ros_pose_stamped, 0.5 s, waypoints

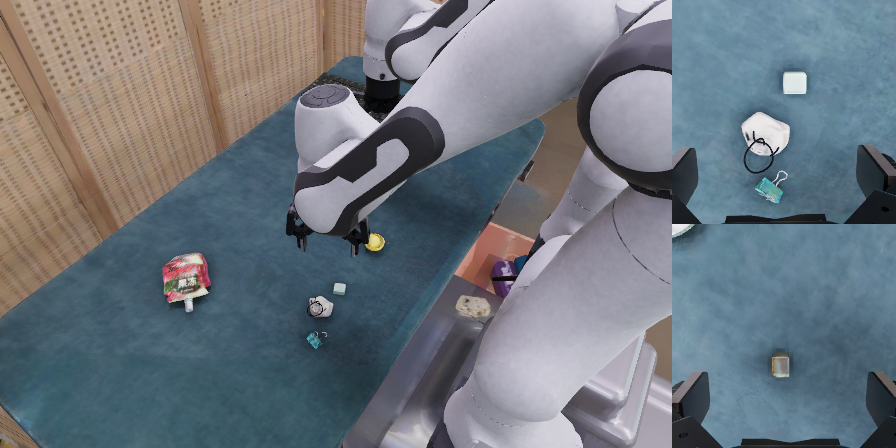R 479 -192 156, -1 -1 -100, -90 -43 1, 85. L 373 177 160, 0 -1 -100, -91 -42 0, 85. Camera 36 654 864, 38 -56 -74, -83 -56 0
right_pose: {position: {x: 0.4788, y: -0.1920, z: 0.1561}, orientation: {x: 0.844, y: -0.536, z: 0.000, w: 0.006}}
right_gripper: {position: 0.0849}
left_pose: {position: {x: 0.3726, y: 0.1768, z: 0.1597}, orientation: {x: 0.843, y: -0.537, z: 0.001, w: 0.003}}
left_gripper: {position: 0.0849}

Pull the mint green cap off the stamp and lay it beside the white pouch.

right_pose: {position: {x: 0.4756, y: -0.1902, z: 0.1611}, orientation: {x: 0.845, y: -0.535, z: 0.000, w: 0.003}}
right_gripper: {position: 0.0850}
left_pose: {position: {x: 0.3689, y: 0.1757, z: 0.1630}, orientation: {x: 0.841, y: -0.541, z: 0.002, w: 0.002}}
left_gripper: {position: 0.0850}
